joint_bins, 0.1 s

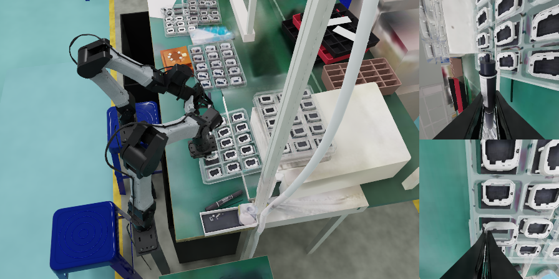R joints 37 101 65 -46 3 -51, 278 -32 47, 16 5 -99, 99 -5 16, 4. L joints -4 71 26 10 11 89, 340 171 99, 78 -26 -57, -58 3 -81, 19. Camera 124 -696 1204, 13 53 -84, 97 -25 0

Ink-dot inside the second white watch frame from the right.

128 128 128 128 128 128 0 128 128 128 128 128 128 0
